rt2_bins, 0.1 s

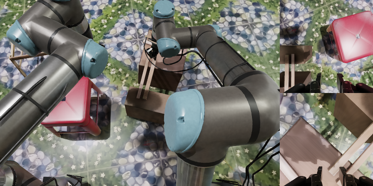R 650 -91 306, 0 0 -100, -50 86 0, 37. L 503 178 523, 0 1 -100, 22 98 1, 34. Camera 124 -25 1156, 36 2 -93, 3 -100 -1

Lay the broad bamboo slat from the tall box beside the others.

0 135 124 128 128 128 143 148 128 128 128 128 128 128 157
